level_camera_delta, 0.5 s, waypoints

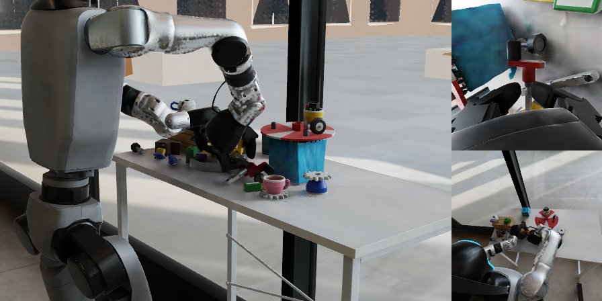R 44 329 1346, 53 72 45, -69 67 -26, 12, tips -24 70 123, -23 88 116, -53 38 50. L 3 329 1422, 56 79 -25, 79 -43 44, 20, tips 21 70 121, 22 94 123, 50 39 48. Camera 372, 0 22 97, 100 -1 0

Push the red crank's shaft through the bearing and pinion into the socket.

R495501502501500502507t500500500i500499500m500500500 L500500500500500500480t500500500i500500500
